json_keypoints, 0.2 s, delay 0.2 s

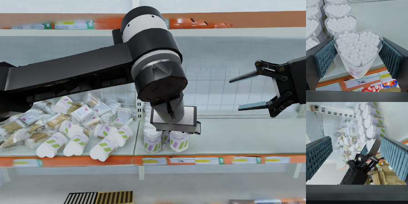R 474 -229 219, 57 72 -39, -17 -37 -92, 70. L 525 -88 85, 78 -23 -59, -25 -97 5, 58. Base. Camera 93 0 318, 95 0 -30, 0 -100 0
{"right": {"points": [405.6, -315.9, 266.4, 481.6, -212.9, 260.5, 466.8, -245.9, 178.2]}, "left": {"points": [432.1, -60.7, 155.4, 515.7, -125.7, 86.9, 535.1, -50.5, 83.4]}, "base": [0.0, 0.0, 0.000]}

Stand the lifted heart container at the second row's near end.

{"right": {"points": [405.6, -316.1, 266.5, 481.9, -212.6, 261.8, 466.7, -246.6, 177.2]}, "left": {"points": [431.9, -66.1, 150.9, 515.7, -127.2, 80.6, 535.0, -57.1, 80.2]}}
